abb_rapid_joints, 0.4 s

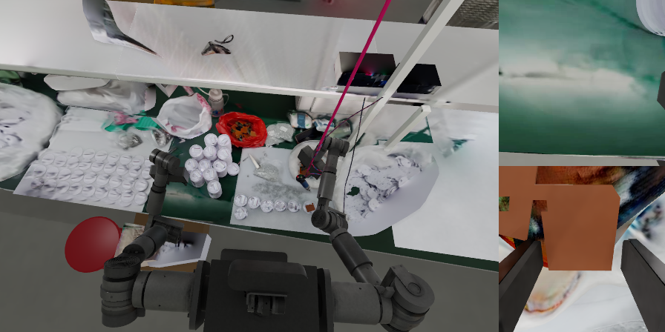R joints 149 -108 -56 -50 -35 103 40, 571 -234 33, -5 7 -100, -78 -62 0, 40. L joints -115 -88 106 -111 -14 133 -22, 451 408 95, 0 -2 -100, -1 -100 2, 80. Camera 38 39 1289, 40 2 -92, 6 -100 1
T_ROB_R: MoveAbsJ [148.7,-107.9,-56.2,-49.8,-34.8,102.6,40.1], vmax, fine, tool0;
T_ROB_R: g_MoveTo 40.2;
T_ROB_L: MoveAbsJ [-115.0,-87.6,105.9,-110.8,-13.6,133.5,-22.3], vmax, fine, tool0;
T_ROB_L: g_MoveTo 80.0;

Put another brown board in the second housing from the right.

T_ROB_R: MoveAbsJ [148.7,-106.1,-60.5,-49.7,-30.1,104.5,41.8], vmax, fine, tool0;
T_ROB_R: g_MoveTo 40.7;
